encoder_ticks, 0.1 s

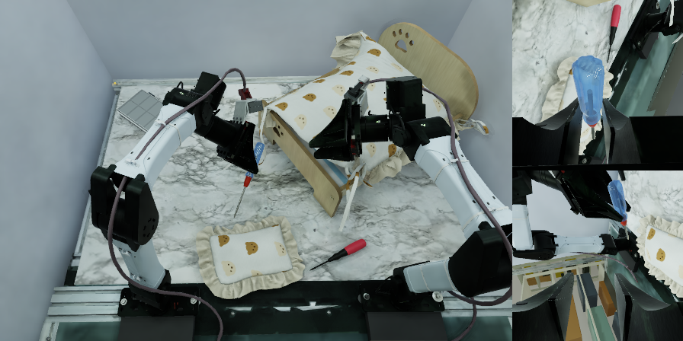R joints 12 79 71 -33 -63 46, 267 -86 313, 16 94 -30, 5 -31 -95, 46. L joints -22 102 94 -66 49 11, 276 62 218, -12 -77 -63, -59 -46 67, 21. Camera -164 46 957, 50 1 -87, -1 -100 -2
2188,2950,2858,1675,1333,2573,46,1801,3213,3118,1298,2603,2173,21

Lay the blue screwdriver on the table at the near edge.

2190,2986,2900,1759,1257,2556,47,1782,3168,3070,1425,2711,1988,0
